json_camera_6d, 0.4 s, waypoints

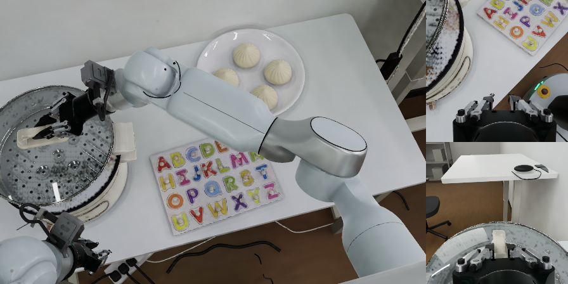R -369 -19 892, -86 36 37, -20 -89 42, 21. L -242 232 922, 15 15 98, 86 46 -21, 25. Camera 1071, 0 -42 -91
{"right": {"position": [-0.369, -0.019, 0.892], "rotation": [-0.478, -0.286, -0.830, -0.196, -0.887, 0.418], "gripper": 0.021}, "left": {"position": [-0.242, 0.232, 0.922], "rotation": [0.479, -0.876, 0.063, 0.865, 0.458, -0.206], "gripper": 0.025}}

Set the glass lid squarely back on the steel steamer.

{"right": {"position": [-0.372, -0.022, 0.884], "rotation": [-0.463, -0.284, -0.840, -0.202, -0.888, 0.412], "gripper": 0.000}, "left": {"position": [-0.242, 0.232, 0.922], "rotation": [0.480, -0.875, 0.063, 0.864, 0.459, -0.205], "gripper": 0.025}}
